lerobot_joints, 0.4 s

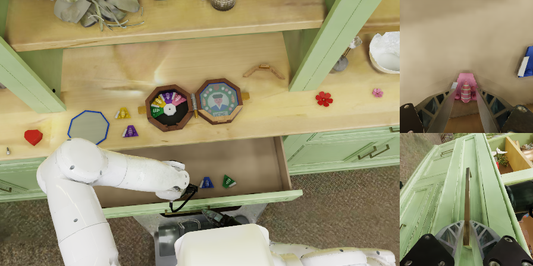R joints -95 -49 12 -78 -53 6 -48, 216 -1 66, 63 75 -19, 29 0 96, 9. L joints 2 -71 54 -101 -150 4 36, 302 90 46, 8 -2 -100, -22 -98 0, 27. Camera 89 35 1233, 34 -4 -94, -11 -99 0
{"right_j1.pos": -95.5, "right_j2.pos": -48.8, "right_j3.pos": 12.0, "right_j4.pos": -77.6, "right_j5.pos": -53.0, "right_j6.pos": 6.2, "right_j7.pos": -47.7, "right_grip.pos": 11, "left_j1.pos": 1.8, "left_j2.pos": -71.1, "left_j3.pos": 54.0, "left_j4.pos": -101.2, "left_j5.pos": -150.3, "left_j6.pos": 3.6, "left_j7.pos": 36.2, "left_grip.pos": 32}

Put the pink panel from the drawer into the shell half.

{"right_j1.pos": -95.7, "right_j2.pos": -48.6, "right_j3.pos": 11.7, "right_j4.pos": -77.8, "right_j5.pos": -53.2, "right_j6.pos": 6.0, "right_j7.pos": -48.0, "right_grip.pos": 0, "left_j1.pos": 2.1, "left_j2.pos": -71.3, "left_j3.pos": 54.2, "left_j4.pos": -101.3, "left_j5.pos": -149.6, "left_j6.pos": 2.9, "left_j7.pos": 36.1, "left_grip.pos": 0}
